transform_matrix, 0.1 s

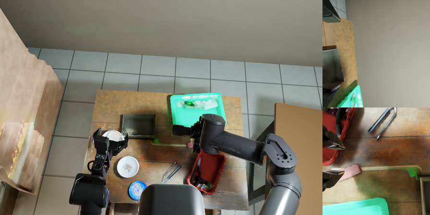R 450 -125 71, -2 8 -100, 100 -6 -2, 44. L 462 233 197, 95 -13 -29, -14 -99 0, 107. Camera 26 25 1342, 43 1 -90, 6 -100 1
right matrix: 0.064 0.998 -0.017 0.450 0.995 -0.063 0.079 -0.125 0.078 -0.022 -0.997 0.071; gripper: 0.044
left matrix: 0.286 -0.141 0.948 0.462 -0.043 -0.990 -0.134 0.233 0.957 -0.002 -0.289 0.197; gripper: 0.107

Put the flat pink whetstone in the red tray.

right matrix: -0.091 0.996 -0.025 0.464 0.995 0.092 0.023 -0.125 0.025 -0.023 -0.999 0.071; gripper: 0.045
